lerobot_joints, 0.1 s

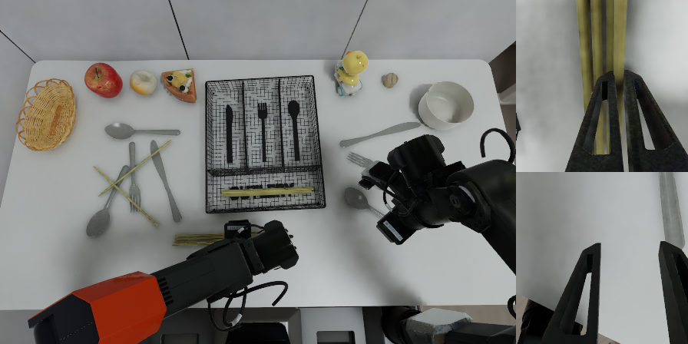R joints 19 96 -78 71 0 -21, 220 -266 97, 0 0 -100, 63 -78 0, 26. L joints -66 117 -84 50 16 24, 183 29 23, 26 -2 -97, -97 -2 -26, 3. Camera 147 1 699, 27 -1 -96, -2 -100 1
{"right_j1.pos": 18.6, "right_j2.pos": 95.6, "right_j3.pos": -78.3, "right_j4.pos": 70.6, "right_j5.pos": -0.5, "right_j6.pos": -20.6, "right_grip.pos": 28, "left_j1.pos": -66.2, "left_j2.pos": 116.7, "left_j3.pos": -83.9, "left_j4.pos": 49.9, "left_j5.pos": 15.7, "left_j6.pos": 23.8, "left_grip.pos": 4}

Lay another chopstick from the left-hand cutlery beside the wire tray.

{"right_j1.pos": 18.6, "right_j2.pos": 95.6, "right_j3.pos": -78.3, "right_j4.pos": 70.6, "right_j5.pos": -0.5, "right_j6.pos": -20.6, "right_grip.pos": 28, "left_j1.pos": -66.1, "left_j2.pos": 116.5, "left_j3.pos": -82.4, "left_j4.pos": 48.6, "left_j5.pos": 15.8, "left_j6.pos": 23.8, "left_grip.pos": 17}
